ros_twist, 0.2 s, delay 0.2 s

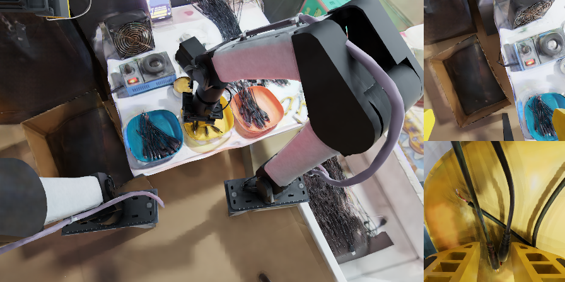R 213 -29 20, 1 21 -98, -8 -97 -21, 25. L 272 236 316, 48 2 -88, -1 -100 -3, 94. Camera -79 9 567, 38 -13 -92, -14 -99 8

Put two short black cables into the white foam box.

right_twist: {linear: {x: -0.001, y: 0.007, z: -0.001}, angular: {x: 0.04, y: 0.01, z: 0.00}}
right_gripper: {position: 0.000}
left_twist: {linear: {x: 0.000, y: 0.000, z: 0.000}, angular: {x: 0.00, y: 0.00, z: 0.00}}
left_gripper: {position: 0.094}
